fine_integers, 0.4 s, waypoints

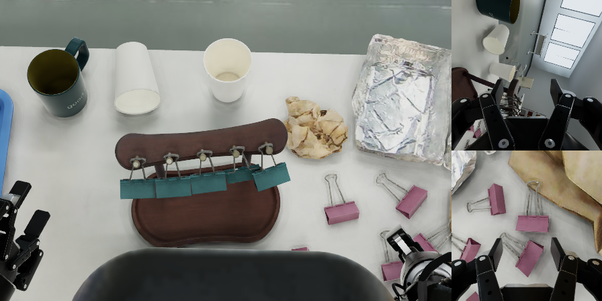R 294 -297 46, 44 -12 -89, -72 -64 -26, 67. L 320 249 213, 92 -31 -22, 28 16 95, 67. Camera 48 -13 1149, 35 1 -94, 2 -100 0
29356,-29740,4579,-26881,12866,-7016,6728,32027,24907,21277,13666,12540,7105,6744

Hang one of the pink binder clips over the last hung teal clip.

30664,-30964,4528,-27991,13202,-7113,6805,32024,24902,21275,13659,12544,7099,6754
